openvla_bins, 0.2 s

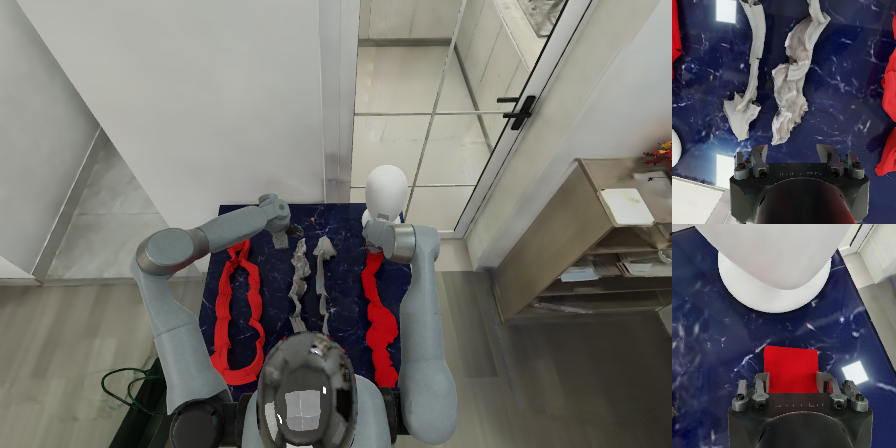R 161 119 1501, 9 31 94, 95 27 -18, 56. L -163 59 1370, 9 30 95, -97 25 1, 65. Camera 1344, 0 -55 -84

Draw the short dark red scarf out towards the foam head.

125 128 131 128 127 126 37 128 128 128 128 128 128 163
